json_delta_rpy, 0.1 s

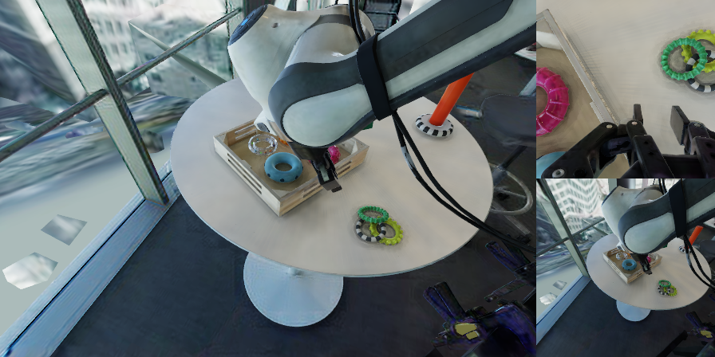R 550 218 77, -21 -46 -87, -91 42 0, 34. Camera 290 524 479, 60 -34 -73, -48 -88 1

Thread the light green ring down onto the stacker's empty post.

{"arm": {"position": {"x": -12.3, "y": -4.0, "z": -2.0}, "rotation": {"roll": -1.6, "pitch": 1.1, "yaw": -1.0}}}
